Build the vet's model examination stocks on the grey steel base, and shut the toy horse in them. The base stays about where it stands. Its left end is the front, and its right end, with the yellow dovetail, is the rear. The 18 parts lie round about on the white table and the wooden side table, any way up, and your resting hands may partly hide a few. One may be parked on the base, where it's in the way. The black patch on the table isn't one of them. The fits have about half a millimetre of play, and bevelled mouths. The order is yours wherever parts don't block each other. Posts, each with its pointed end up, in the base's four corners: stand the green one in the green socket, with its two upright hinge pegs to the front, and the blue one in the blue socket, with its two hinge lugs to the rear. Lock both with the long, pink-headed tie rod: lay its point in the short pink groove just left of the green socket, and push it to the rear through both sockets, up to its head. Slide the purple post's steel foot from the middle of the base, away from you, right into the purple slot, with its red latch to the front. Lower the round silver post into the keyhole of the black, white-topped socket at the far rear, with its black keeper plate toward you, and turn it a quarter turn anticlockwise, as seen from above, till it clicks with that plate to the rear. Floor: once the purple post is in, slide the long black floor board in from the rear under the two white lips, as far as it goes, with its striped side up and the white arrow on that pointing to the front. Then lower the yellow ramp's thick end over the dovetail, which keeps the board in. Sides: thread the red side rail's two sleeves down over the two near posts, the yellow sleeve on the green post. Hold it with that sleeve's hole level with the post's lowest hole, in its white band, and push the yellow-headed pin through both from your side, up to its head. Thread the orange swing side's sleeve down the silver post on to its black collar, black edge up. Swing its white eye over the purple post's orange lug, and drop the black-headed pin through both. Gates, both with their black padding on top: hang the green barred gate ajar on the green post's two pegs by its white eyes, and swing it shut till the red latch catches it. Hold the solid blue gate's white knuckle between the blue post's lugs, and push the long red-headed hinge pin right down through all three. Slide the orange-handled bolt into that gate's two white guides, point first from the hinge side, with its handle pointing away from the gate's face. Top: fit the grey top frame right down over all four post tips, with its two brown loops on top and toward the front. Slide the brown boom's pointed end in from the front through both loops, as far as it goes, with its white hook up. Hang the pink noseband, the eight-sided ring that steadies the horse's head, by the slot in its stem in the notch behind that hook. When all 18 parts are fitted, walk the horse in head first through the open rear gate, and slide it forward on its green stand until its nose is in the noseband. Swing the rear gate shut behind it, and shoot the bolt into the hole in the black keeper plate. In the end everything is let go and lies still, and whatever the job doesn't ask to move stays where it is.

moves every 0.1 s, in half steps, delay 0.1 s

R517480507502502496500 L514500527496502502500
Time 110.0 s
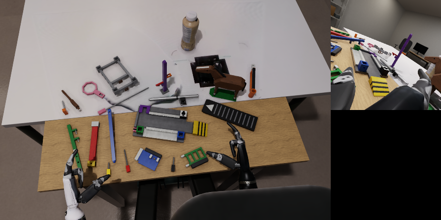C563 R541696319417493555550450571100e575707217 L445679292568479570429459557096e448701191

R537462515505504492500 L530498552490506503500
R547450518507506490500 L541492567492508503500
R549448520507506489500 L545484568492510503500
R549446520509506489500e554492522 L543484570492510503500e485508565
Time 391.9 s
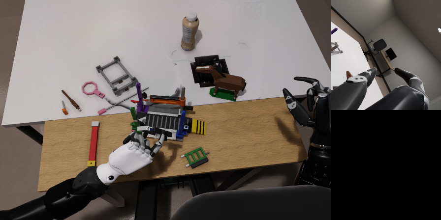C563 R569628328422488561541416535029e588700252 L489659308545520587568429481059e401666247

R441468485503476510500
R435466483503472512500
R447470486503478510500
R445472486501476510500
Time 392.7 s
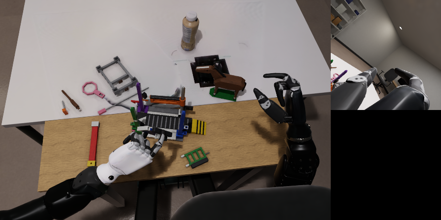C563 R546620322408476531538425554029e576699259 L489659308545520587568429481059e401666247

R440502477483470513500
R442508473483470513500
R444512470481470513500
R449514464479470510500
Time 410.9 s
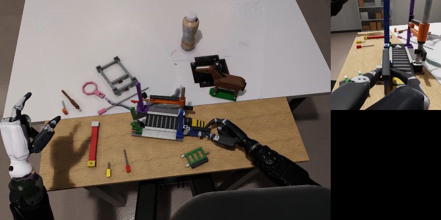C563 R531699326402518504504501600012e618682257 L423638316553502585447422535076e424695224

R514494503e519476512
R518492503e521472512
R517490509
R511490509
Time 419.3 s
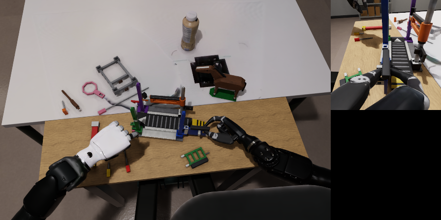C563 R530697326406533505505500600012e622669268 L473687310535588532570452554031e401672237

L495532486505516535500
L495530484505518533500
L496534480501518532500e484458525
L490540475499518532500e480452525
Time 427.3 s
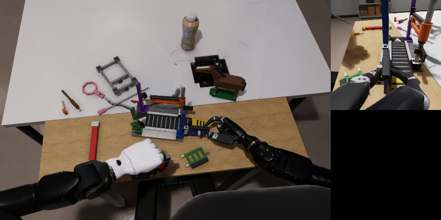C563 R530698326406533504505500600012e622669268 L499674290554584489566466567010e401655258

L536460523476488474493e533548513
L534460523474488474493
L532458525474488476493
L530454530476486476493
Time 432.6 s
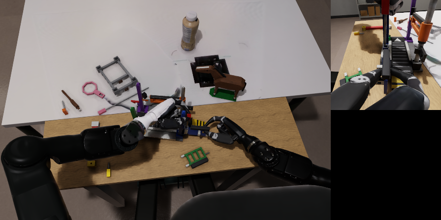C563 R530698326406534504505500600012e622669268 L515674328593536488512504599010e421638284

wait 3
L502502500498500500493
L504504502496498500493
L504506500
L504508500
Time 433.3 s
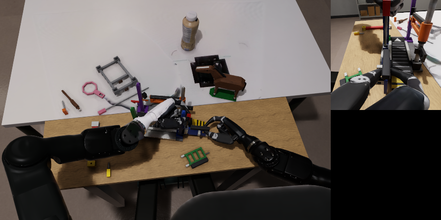C563 R530698326406534504505500600012e622669268 L516675328593535488511505599010e422639285

L500508500
L500508500e506490504
L500510500e506490506
L502508498
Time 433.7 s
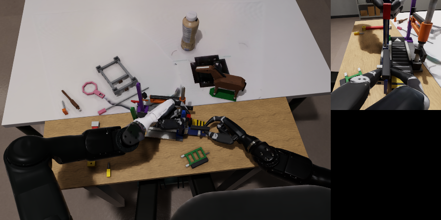C563 R530698326406534504505500600012e622669268 L515676329593535488511505599010e422639285

L502508498
L500508500
L502508498
L502510498
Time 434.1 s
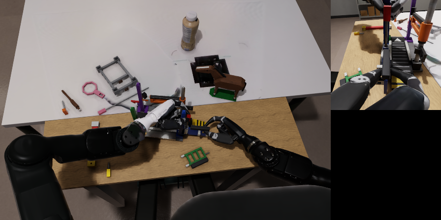C563 R530698326406534504505500600012e622669268 L515677329593535488511505599010e423638285

L502512498
L500500500500500500493
hold
hold
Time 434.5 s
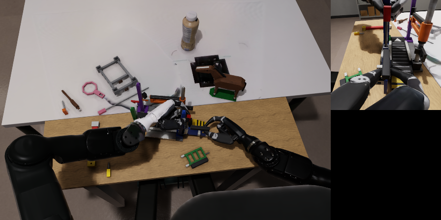C563 R530698326406533504505500600012e622669268 L515677329593535488511505599010e423639285

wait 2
L498500498498500502493
L498504498
L498508500
L498514500
L498516500
L498522500
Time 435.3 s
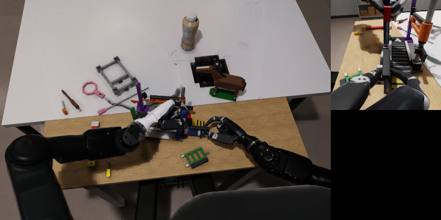C563 R530698326406533504504500600012e622669268 L515677329593534488511505599010e423639285

L498526500
L498524500
L498520500
L498518500
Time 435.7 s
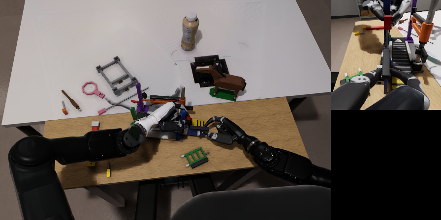C563 R530698326406533504504500600012e622670268 L515681328593535488511505599010e423641285

L496520500
L496518500
L496518500
L498518500
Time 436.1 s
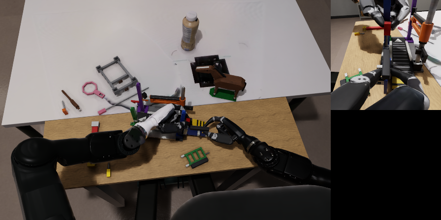C563 R530698326406533504504500600012e622670268 L515684328593535488511505599010e424643285

L498520500
L498520500
L498520500
L498524500
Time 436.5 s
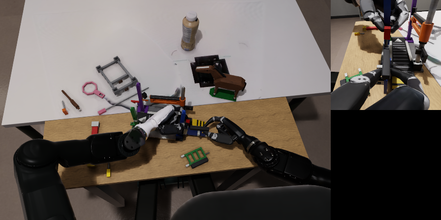C563 R530698326406533504504500600012e622670268 L515686328593535488511505599010e424645284

L496526500
L496526500
L498522500
L498520502
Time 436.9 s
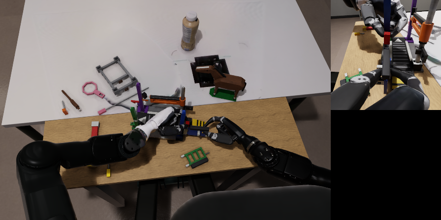C563 R530698326406533504504500600012e622670268 L515689328593534488511505599010e424647284

L496518502
L500500500500500500493
hold
hold
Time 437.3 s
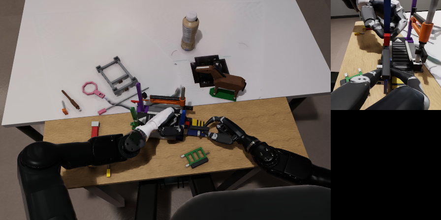C563 R530698326406533504504500600012e622669268 L515689328593534488512504599010e425647284

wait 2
R502498500
hold
Re503484510
Re503484510
hold
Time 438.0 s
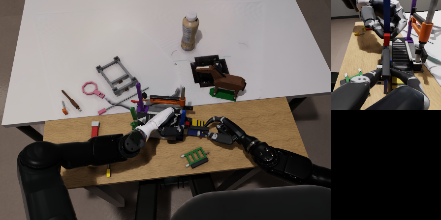C563 R530698326406533504504500600012e622668269 L515689328593534488511505599010e425647284

L496502500
L494502500498498504493
L494506500
L496508500
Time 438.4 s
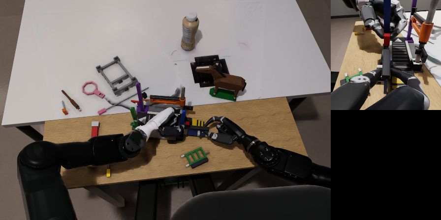C563 R530697326406534504504500600012e622668270 L515689328593535488510505599010e425647284

L496512498
L496514500
L494516500
L494520500
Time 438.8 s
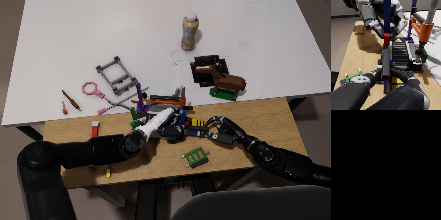C563 R530697326406534504504500600012e622668270 L515689328593534488511505599010e425647284

L494520500
L494522502
L500500500500500500493
hold
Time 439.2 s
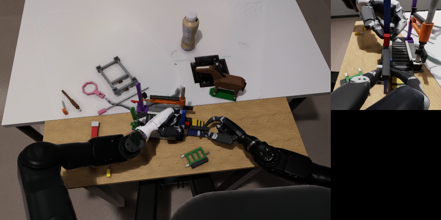C563 R530697326406534504504500600012e622667270 L515689328593534488511505599010e425647284

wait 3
R498502502
R496502504
R496502502
R496502502e499488512
Re499488512
hold
hold
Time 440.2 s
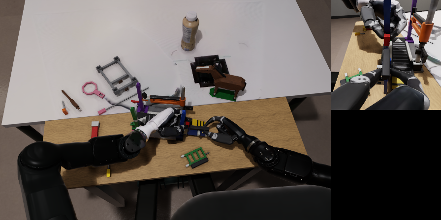C563 R530698326406533504504500600012e622666271 L515689328593534488511505599010e425647284

L496502500
L492502499498500504493
L492504499
L496508498
L496510496
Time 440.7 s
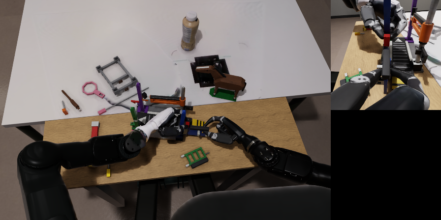C563 R530697326406534504504500600012e622666271 L515689328593535488511505599010e425647284

L496512498
L496516498
L494518498
L492518497
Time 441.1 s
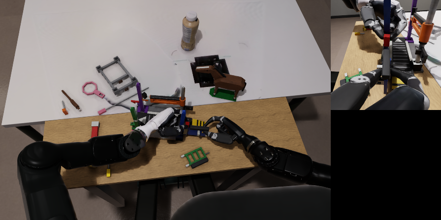C563 R530697326406534504504500600012e622666271 L515689328593534488511505599010e425647284

L494518498
L492518497
L492516497
L494516498
L494516498
L494516500
L494514500
L494514498
L492514497
L494514500
R502498500 L494514500
R506496498 L494512498
R504498498 L494512498
R502498498e504486506 L494512500
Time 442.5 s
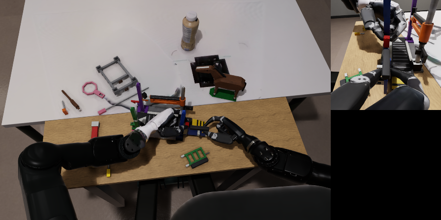C563 R530697326406533504504500600012e622666271 L515690328593534488511505599010e425648284

R500498496e504486506 L494512498
L494512498
L494512498
L494512498
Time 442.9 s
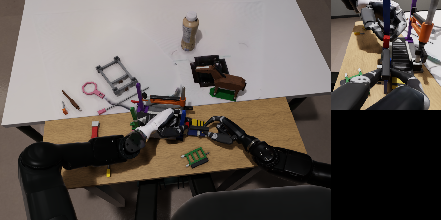C563 R530697326406534504504500600012e622664272 L515690328593534488511505599010e425648284

L494512498
L494512498
L494512498
L492512495
L494516496
L494518496
L494520496
L494522496
L494520496
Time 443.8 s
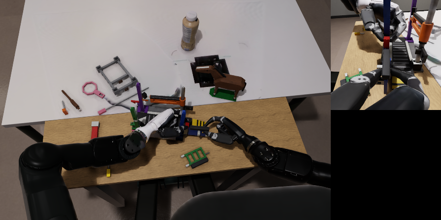C563 R530697326406534504504500600012e622664272 L515690328593534488511504599010e425648284

L492520497498498506493
L490518497498498506493
L490520497498500506493
L492520497498500506493
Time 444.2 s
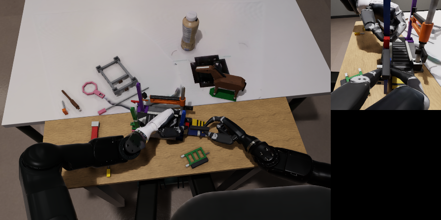C563 R530697326406534504504500600012e622664272 L515690328593534488511504599010e425649284

L492518495
L492520497
L492520497498500506493
R500500500500500500523 L492518495498500506525
R502500500500500500523 L490518497498500506525
R502500500500500500513 L492518497498500504516
L504492500502500496505
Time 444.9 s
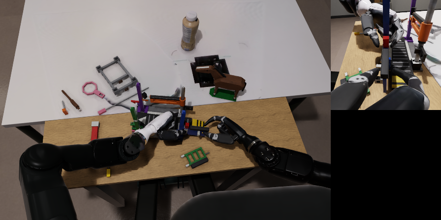C563 R531697326406534504505500600024e623664272 L514695327592538488510507599025e425649283

R496500500 L504486502
R496500500 L504488500
L502492500
R508488499 L500480502
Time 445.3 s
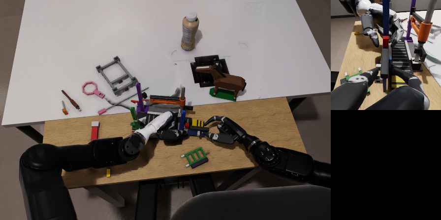C563 R531697326406534504505500600024e623663272 L514694327592537488510507599025e424649283

R518478499 L498468502
R526470500 L496458504
R528468502e524452506 L494460506
R518480501e515462507 L496474506
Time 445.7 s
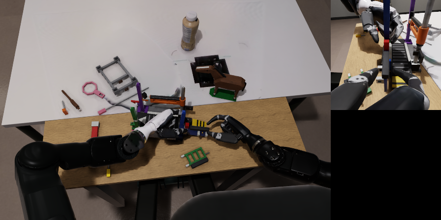C563 R534693325405533503504502600024e625660271 L514688327593536487511506599025e423646284

R510486505 L496490504
R504494504
R502498500 L496504500
L498504500
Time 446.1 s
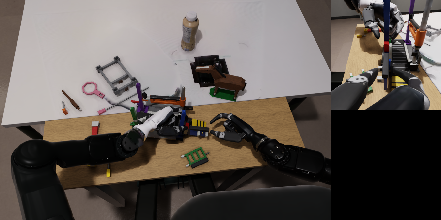C563 R535692326406533504504500600024e627657272 L514686327593536488511505599025e423644284

L498502502
L498502500
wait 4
R521462510507500509500 L500458506498500500508
R543426517513502515500 L499414512498500500508
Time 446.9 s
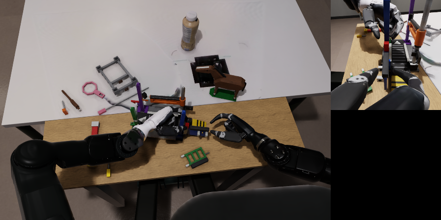C563 R537687327405529505504497600024e629654271 L513683328592536488510509599029e422639284

R558408527519504516500 L498378520506502500506
R558408529523502514500 L501372518506502500500
R555408534527502512500 L480390521506502496500
R555412538531504508500 L462406523511504491500
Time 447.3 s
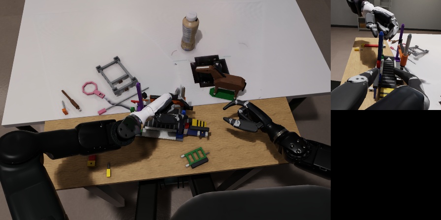C563 R546668333402517510507482598024e634648267 L511662331593535487512506599030e418629283

R547428540530504504500 L438440525513506491500
R537442537526502502500 L428466522517508493500
R529448534526502502500 L422480522517506493500
R527454540526504502500e494520500 L422486520516506497500
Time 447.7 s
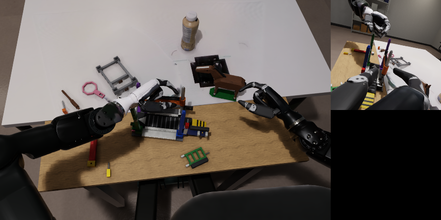C563 R553657339402512514509466594024e635646266 L501655334594532484518496598030e412625279

R527462544526506500500e488532503 L420488518520508504500
R525472542522506502500 L425486516520508506500
R521482544522506502500 L424490520521506510500e472520472
R520480550526508500500 L424494520523506514500e476528474
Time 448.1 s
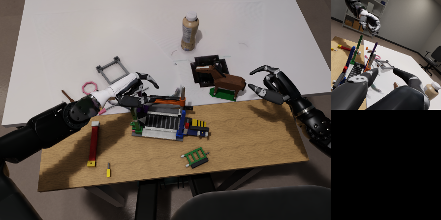C563 R560649349403509522514448584024e633651268 L485652337590540483526482595030e405626273

R515482545522506500500e469546516 L436496519517504509500
R514480531522504502500e471550508 L436502523515502511500
R520482522522506506500 L436502527517502517500
R523490516520504504500 L434502529517500517500e493520491
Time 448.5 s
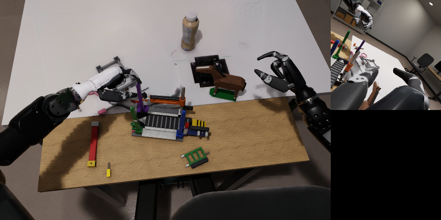C563 R563643355404503526517434573024e629657270 L472653342585551486531474592030e403629270

R528486504518504503500 L433504531513496517500e495528492
R533484493518506503500e485550481 L435512533507492513500
R537488485516506503500e478570472 L435520533505490512500
R546498478512508505500 L438526529501490512500
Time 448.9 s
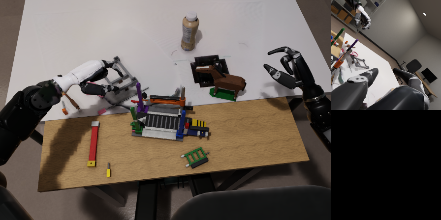C563 R568637354404499528519425563024e627662267 L460654348580560494529472591030e402631269

R554504470510510505500 L442534526495488512500
R555502464512510503500e485562455 L444540522493486511500
R559504460510514501500e492554447 L446544520491486511500
R559516459508518501500 L446548518489484511500e504526500
